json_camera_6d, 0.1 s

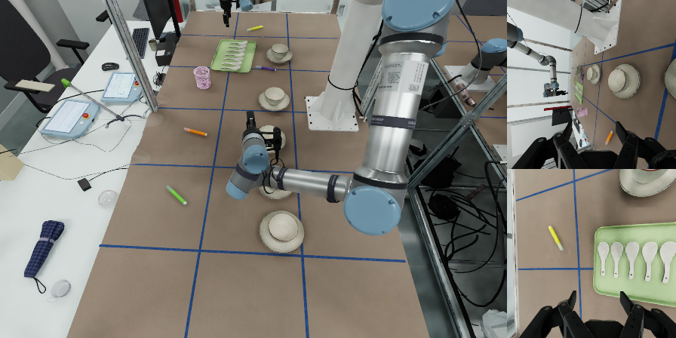R -167 -990 1742, 5 37 93, -12 92 -36, 88. L -12 -170 1027, -7 -48 88, 4 88 48, 87. Camera 1016, 0 -57 -82
{"right": {"position": [-0.167, -0.990, 1.742], "rotation": [0.992, 0.090, -0.089, -0.116, 0.924, -0.364], "gripper": 0.088}, "left": {"position": [-0.012, -0.170, 1.027], "rotation": [0.997, -0.070, 0.037, 0.043, 0.877, 0.479], "gripper": 0.087}}

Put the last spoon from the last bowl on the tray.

{"right": {"position": [-0.166, -0.989, 1.742], "rotation": [0.992, 0.089, -0.090, -0.116, 0.924, -0.364], "gripper": 0.087}, "left": {"position": [-0.012, -0.170, 1.027], "rotation": [0.997, -0.070, 0.037, 0.044, 0.876, 0.480], "gripper": 0.088}}
